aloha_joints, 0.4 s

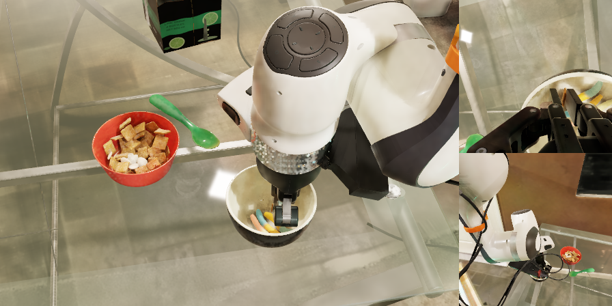R joints -15 8 -6 -156 -61 167 25, 379 -128 37, 7 -26 -96, -25 93 -27, 14. Camera 279 406 721, 21 -64 -74, -95 -31 0
[-0.260, 0.131, -0.107, -2.718, -1.073, 2.917, 0.434, 0.16]

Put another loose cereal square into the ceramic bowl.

[-0.264, 0.122, -0.103, -2.724, -1.053, 2.916, 0.413, 0.14]
